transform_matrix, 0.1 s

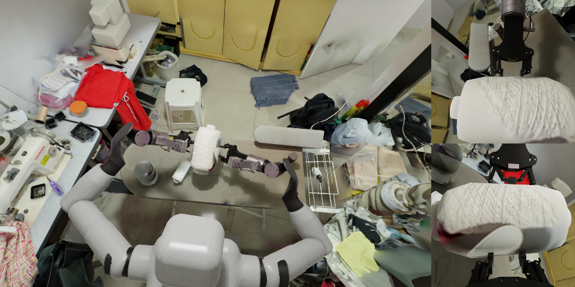R 463 -57 178, 41 84 -36, 81 -15 57, 37. L 486 77 204, 28 -72 -64, -86 11 -51, 0. Camera 19 -47 1144, 45 2 -89, 7 -100 2
right matrix: -0.424 0.810 0.405 0.463 0.518 -0.150 0.842 -0.057 0.743 0.567 -0.355 0.178; gripper: 0.037
left matrix: -0.432 -0.856 0.284 0.486 -0.689 0.110 -0.717 0.077 0.582 -0.505 -0.637 0.204; gripper: 0.000

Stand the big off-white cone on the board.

right matrix: -0.553 0.732 0.398 0.463 0.481 -0.110 0.870 -0.015 0.680 0.673 -0.291 0.213; gripper: 0.036
left matrix: -0.424 -0.850 0.313 0.484 -0.695 0.084 -0.714 0.097 0.581 -0.521 -0.626 0.232
